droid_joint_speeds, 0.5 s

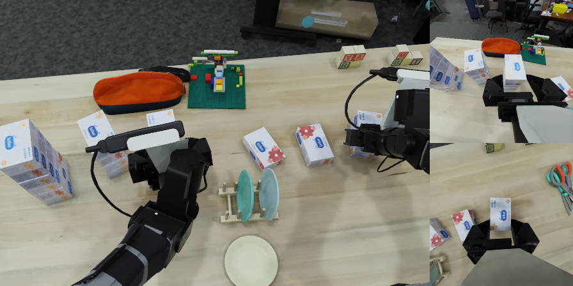R joints -11 91 52 -17 2 1, 388 -329 52, 53 -13 -84, -22 -98 1, 60. L joints -29 78 34 14 -33 -18, 385 153 124, 89 13 -44, 14 -99 0, 80. Camera 19 90 768, 49 -5 -87, -11 -99 0

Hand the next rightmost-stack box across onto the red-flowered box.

[0.01, -0.01, -0.01, 0.02, 0.02, 0.01, 0.04, 0.01, -0.02, 0.00, -0.01, 0.03, 0.00, 0.55]
